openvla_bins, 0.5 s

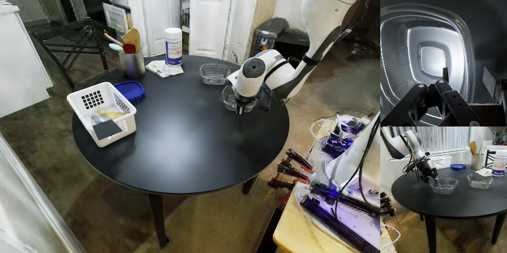R 235 -90 969, 10 29 95, -21 94 -26, 50. Camera 639, 2 -72 -69

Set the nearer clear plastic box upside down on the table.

128 129 130 128 128 127 88
